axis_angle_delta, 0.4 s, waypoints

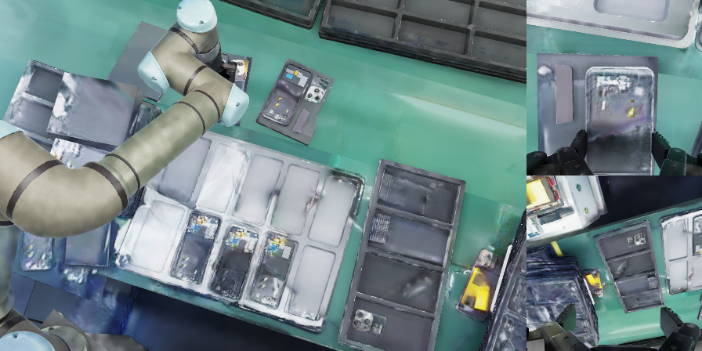R 374 -327 422, 47 0 -88, -2 100 -1, 88. L 723 383 38, 0 0 -100, -44 90 0, 69. Camera 295 -78 1383, 22 15 -96, 58 -82 0

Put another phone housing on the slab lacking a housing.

left position: -0.1 0.0 -0.5; rotation: 0.01 0.55 0.84 0.7; gripper: 7.7
